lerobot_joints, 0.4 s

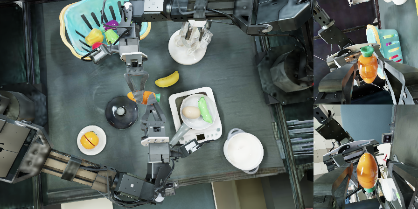R joints -20 40 -22 73 98 -23, -39 43 200, -97 9 -23, 23 0 -97, 56. L joints -32 39 -17 70 107 -22, -50 13 204, 98 -13 -18, -16 14 -98, 34. Camera -132 11 712, 14 -2 -99, -14 -99 0
{"right_j1.pos": -19.7, "right_j2.pos": 40.2, "right_j3.pos": -21.9, "right_j4.pos": 73.0, "right_j5.pos": 97.8, "right_j6.pos": -22.9, "right_grip.pos": 88, "left_j1.pos": -31.8, "left_j2.pos": 39.5, "left_j3.pos": -16.9, "left_j4.pos": 70.1, "left_j5.pos": 107.0, "left_j6.pos": -21.5, "left_grip.pos": 53}

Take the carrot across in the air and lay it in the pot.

{"right_j1.pos": -19.8, "right_j2.pos": 39.8, "right_j3.pos": -22.4, "right_j4.pos": 72.8, "right_j5.pos": 97.8, "right_j6.pos": -23.1, "right_grip.pos": 88, "left_j1.pos": -31.8, "left_j2.pos": 39.5, "left_j3.pos": -16.9, "left_j4.pos": 70.1, "left_j5.pos": 107.0, "left_j6.pos": -21.5, "left_grip.pos": 0}
